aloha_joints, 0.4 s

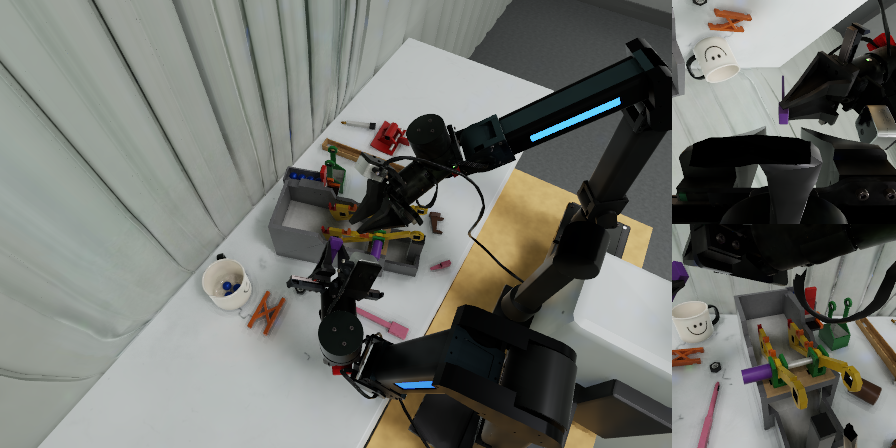R joints 34 100 65 10 -27 14, 366 104 275, 37 85 -37, -74 51 44, 34. L joints 7 100 30 71 61 31, 383 160 252, 61 -79 -1, 68 52 52, 23. Camera 192 420 874, 30 -42 -86, -83 -56 -1
[0.126, 1.746, 0.520, 1.246, 1.061, 0.546, 0.28, 0.590, 1.746, 1.135, 0.172, -0.474, 0.240, 0.41]

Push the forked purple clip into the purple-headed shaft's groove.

[0.126, 1.745, 0.520, 1.246, 1.058, 0.546, 0.00, 0.603, 1.784, 1.165, 0.178, -0.465, 0.245, 0.39]
